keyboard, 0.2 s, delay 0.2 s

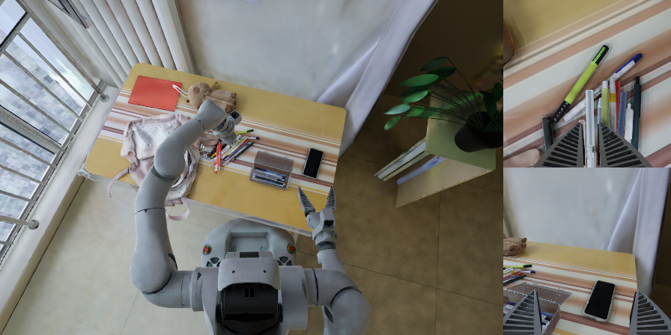R 264 1079 286, 0 38 93, 100 -1 1, 119. L -83 1247 571, 14 98 15, 76 -1 -65, 18. Camera 1277, 1 94 33, 100 -1 0

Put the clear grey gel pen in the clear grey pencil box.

-
